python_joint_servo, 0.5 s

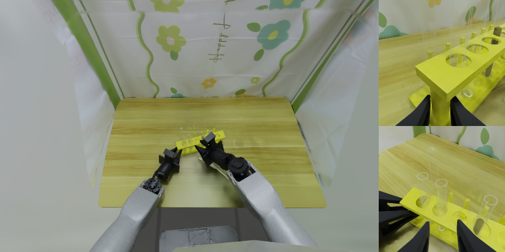R joints 13 -14 21 100 -2 -17 17, 486 -12 129, 69 58 -42, 63 -78 -3, 29. L joints -7 24 -31 -81 17 -15 5, 503 79 50, 83 -53 -20, -54 -84 0, 21. Torso joints -160. Base. Head -5 60. Camera 163 54 866, 49 -4 -87, -8 -100 0
right.servo_j([0.226, -0.241, 0.372, 1.741, -0.041, -0.303, 0.292])
right.gripper.move(0.029)
left.servo_j([-0.121, 0.411, -0.547, -1.408, 0.293, -0.266, 0.086])
left.gripper.move(0.021)
torso.move(-0.160)
base.move(0.000, 0.000, 0.000)
head.move(-0.081, 1.052)

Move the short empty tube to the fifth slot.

right.servo_j([0.169, -0.202, 0.394, 1.697, -0.022, -0.329, 0.273])
right.gripper.move(0.030)
left.gripper.move(0.013)
